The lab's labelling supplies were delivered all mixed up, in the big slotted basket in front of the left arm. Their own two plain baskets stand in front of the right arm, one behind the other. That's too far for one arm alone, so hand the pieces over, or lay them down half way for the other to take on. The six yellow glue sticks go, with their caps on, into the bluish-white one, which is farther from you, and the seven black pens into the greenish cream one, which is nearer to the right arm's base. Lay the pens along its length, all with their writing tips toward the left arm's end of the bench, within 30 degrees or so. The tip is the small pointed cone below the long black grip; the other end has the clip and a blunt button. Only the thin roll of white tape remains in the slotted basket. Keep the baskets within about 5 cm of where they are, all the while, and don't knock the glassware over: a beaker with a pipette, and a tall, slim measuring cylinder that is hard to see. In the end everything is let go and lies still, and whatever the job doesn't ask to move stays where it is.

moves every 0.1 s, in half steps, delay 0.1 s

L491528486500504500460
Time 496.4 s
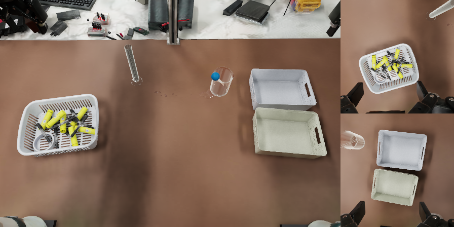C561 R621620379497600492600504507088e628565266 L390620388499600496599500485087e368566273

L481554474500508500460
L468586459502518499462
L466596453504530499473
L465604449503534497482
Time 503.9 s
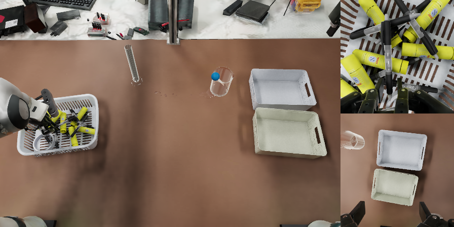C561 R621620379497600492600504507088e628565266 L367725358510599505549500413026e367569284

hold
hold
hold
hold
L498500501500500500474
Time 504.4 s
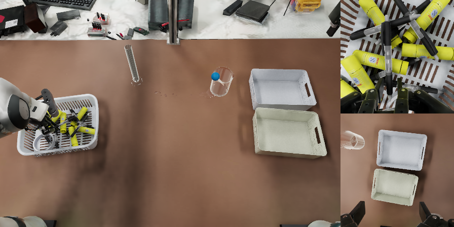C561 R621620379497600492600504507088e628565266 L367725358510599506549500413026e367569284

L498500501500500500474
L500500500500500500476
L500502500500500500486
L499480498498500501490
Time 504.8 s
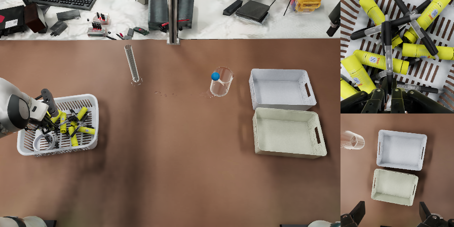C561 R621620379497600492600504507088e628565266 L367725358510599506549500413009e367569283

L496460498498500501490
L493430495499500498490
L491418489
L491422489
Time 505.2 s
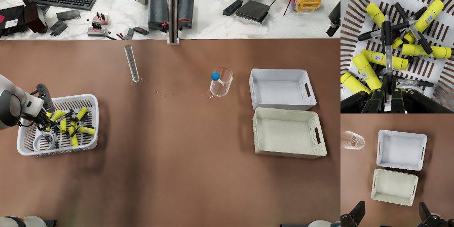C561 R621620379497600492600504507088e628565266 L366715359510599506548500413009e365566275

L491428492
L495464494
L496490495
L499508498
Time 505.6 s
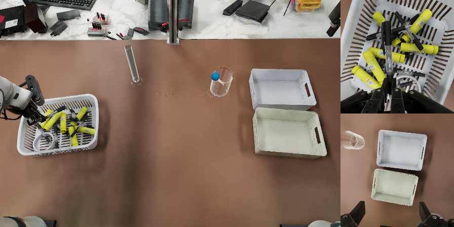C561 R621620379497600492600504507088e628565266 L365703358511599505548499413009e361563262

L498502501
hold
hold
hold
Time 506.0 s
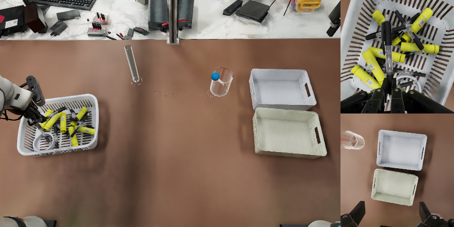C561 R621620379497600492600504507088e628565266 L365704358510599505549500413009e362564263

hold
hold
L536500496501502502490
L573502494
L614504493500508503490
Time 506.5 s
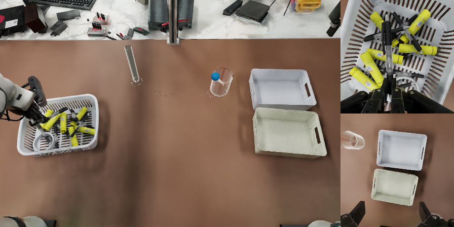C561 R621620379497600492600504507088e628565266 L370704357510599505548500412009e362564263

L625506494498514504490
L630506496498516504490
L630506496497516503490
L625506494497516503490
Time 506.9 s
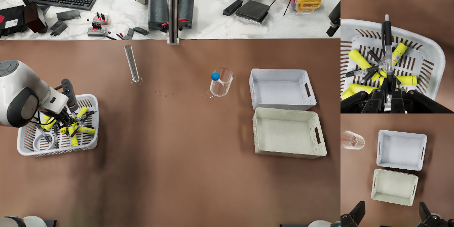C561 R621620379497600492600504507088e628565266 L397705355508600503538500407009e368564265

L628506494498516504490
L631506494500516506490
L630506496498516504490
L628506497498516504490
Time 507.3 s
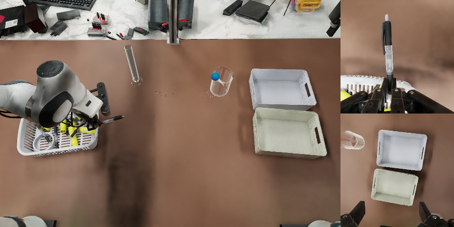C561 R621620379497600492600504507088e628565266 L425705353506600502525500403009e375566271

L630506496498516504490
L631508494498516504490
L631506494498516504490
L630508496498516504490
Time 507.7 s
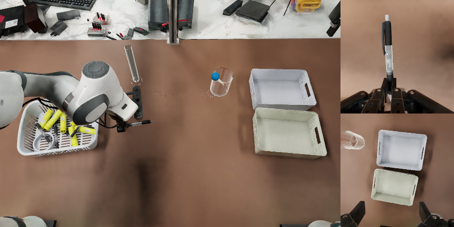C561 R621620379497600492600504507088e628565266 L453706351503600500512500401009e385571280

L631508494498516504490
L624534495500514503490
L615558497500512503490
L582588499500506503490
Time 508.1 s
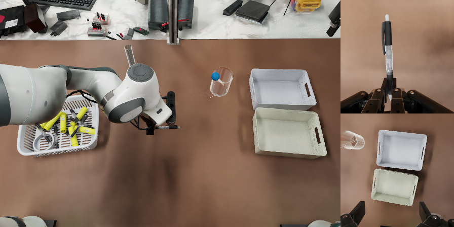C561 R621620379497600492600504507088e628565266 L479711349500600500501500400009e398580289

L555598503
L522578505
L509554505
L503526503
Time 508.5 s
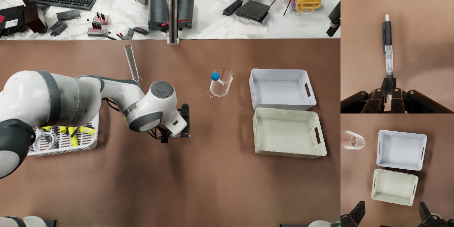C561 R621620379497600492600504507088e628565266 L489729348499600500499500400009e409592296

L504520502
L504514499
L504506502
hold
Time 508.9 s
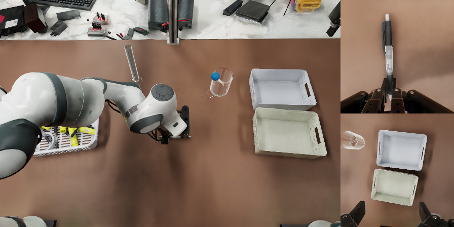C561 R621620379497600492600504507088e628565266 L489732349499600500499500400009e410594298

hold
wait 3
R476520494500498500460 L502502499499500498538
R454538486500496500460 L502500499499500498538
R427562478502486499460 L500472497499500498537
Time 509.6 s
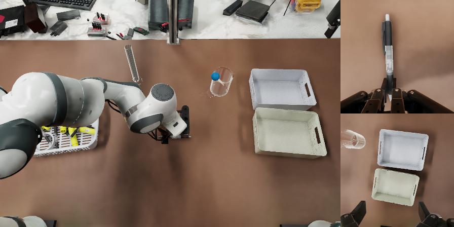C561 R618623378497600492600504508081e628565265 L489732349499600500499500400014e409593297

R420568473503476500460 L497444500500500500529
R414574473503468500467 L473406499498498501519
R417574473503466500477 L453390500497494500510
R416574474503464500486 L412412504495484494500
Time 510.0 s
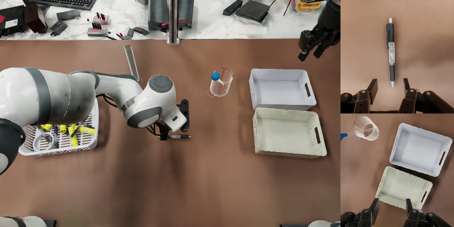C561 R601637373499600492596503528043e625564261 L487719350500600500501500400047e404587294

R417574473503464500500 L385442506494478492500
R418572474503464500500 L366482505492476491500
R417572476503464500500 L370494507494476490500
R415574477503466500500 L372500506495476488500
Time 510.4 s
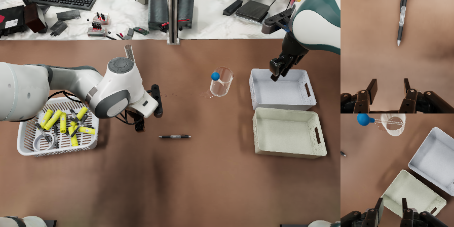C561 R582653367500600494584503554034e622564260 L462708352505600496518495402048e389574286

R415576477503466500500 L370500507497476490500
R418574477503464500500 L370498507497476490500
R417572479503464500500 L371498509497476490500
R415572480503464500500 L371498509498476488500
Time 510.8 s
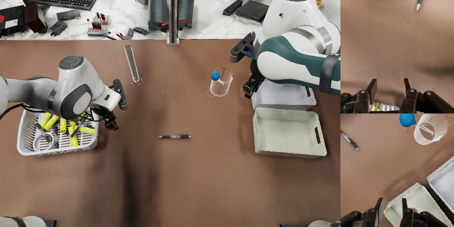C561 R563669361502600496566502575034e619565264 L434708354513599494536490407048e378569279

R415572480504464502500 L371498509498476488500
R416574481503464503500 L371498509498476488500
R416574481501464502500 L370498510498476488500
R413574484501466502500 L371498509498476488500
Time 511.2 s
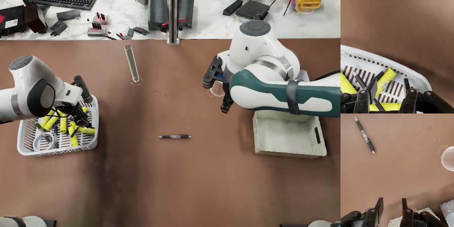C561 R545684356501600498543501590034e614569273 L406708357522598496552485416048e371566273

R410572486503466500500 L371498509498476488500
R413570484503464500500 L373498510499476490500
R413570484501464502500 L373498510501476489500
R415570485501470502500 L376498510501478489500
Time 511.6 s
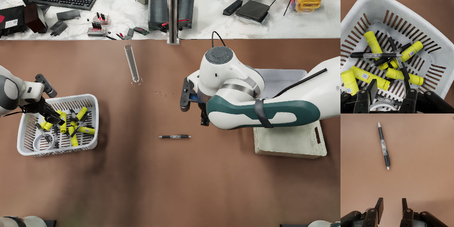C561 R526700352501600499516500599034e606576285 L377708360529596500566480428048e364565272

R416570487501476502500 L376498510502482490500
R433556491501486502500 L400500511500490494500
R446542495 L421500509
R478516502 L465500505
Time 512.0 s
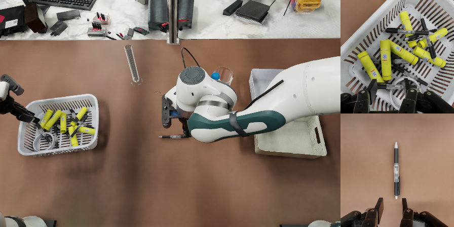C561 R510714348499600500501500600034e598586295 L353707362534594505573477435048e359566274

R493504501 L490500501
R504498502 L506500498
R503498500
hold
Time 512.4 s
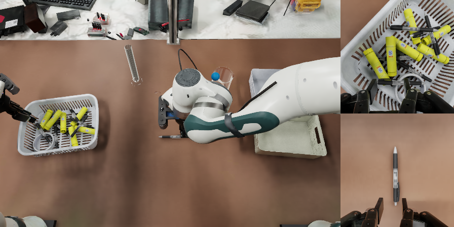C561 R507715348499600500502500600034e596588296 L350708362534594504572477435048e358567276

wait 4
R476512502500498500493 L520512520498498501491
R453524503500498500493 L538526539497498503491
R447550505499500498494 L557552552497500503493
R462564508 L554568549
